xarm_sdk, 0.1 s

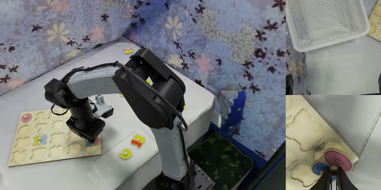R 296 -104 55, -2 -1 -100, -93 -36 3, 10. L 267 275 313, 48 1 -88, 1 -100 0, 98. Camera -130 6 707, 54 -41 -74, -61 -80 0
right.set_servo_cartesian([295.8, -103.9, 54.6, 178.5, 0.0, -69.1])
right.set_gripper_position(83)
left.set_servo_cartesian([267.3, 275.2, 313.5, -179.7, -28.9, 0.3])
left.set_gripper_position(850)

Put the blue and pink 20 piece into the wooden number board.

right.set_servo_cartesian([298.2, -98.2, 52.5, 179.3, 0.2, -75.7])
right.set_gripper_position(0)
left.set_servo_cartesian([267.4, 275.1, 313.8, -179.7, -29.0, 0.3])
